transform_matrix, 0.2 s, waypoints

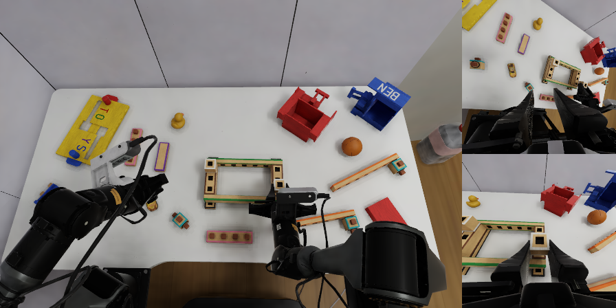R 241 -93 91, 87 -2 -50, -2 -100 0, 31. L 194 208 242, 40 -23 -89, 32 -87 37, 38. Camera 12 8 854, 40 3 -92, 0 -100 -4
right matrix: 0.498 -0.025 0.867 0.241 -0.008 -1.000 -0.024 -0.093 0.867 0.005 -0.498 0.091; gripper: 0.031
left matrix: 0.858 0.322 0.401 0.194 0.434 -0.872 -0.228 0.208 0.276 0.369 -0.887 0.242; gripper: 0.038

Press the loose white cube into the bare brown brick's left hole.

right matrix: 0.506 -0.036 0.862 0.240 -0.021 -0.999 -0.030 -0.093 0.862 -0.003 -0.507 0.087; gripper: 0.000
left matrix: 0.857 0.323 0.402 0.194 0.436 -0.871 -0.229 0.208 0.276 0.371 -0.887 0.242
